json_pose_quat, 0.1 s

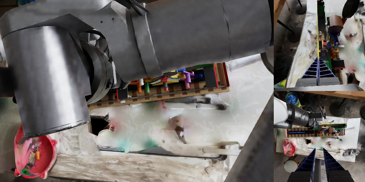R 308 -60 355, 34 5 -94, 12 -99 -1, 28. L 455 -36 117, 8 -57 -82, -99 -13 -1, 4. Camera 142 -205 855, 26 17 -95, 3 -99 -17
{"right": {"position": [0.308, -0.060, 0.355], "rotation": [0.016, -0.983, -0.059, -0.176], "gripper": 0.028}, "left": {"position": [0.455, -0.036, 0.117], "rotation": [0.194, 0.716, -0.631, 0.228], "gripper": 0.004}}

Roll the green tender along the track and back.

{"left": {"position": [0.449, -0.005, 0.117], "rotation": [0.197, 0.715, -0.632, 0.226], "gripper": 0.000}}
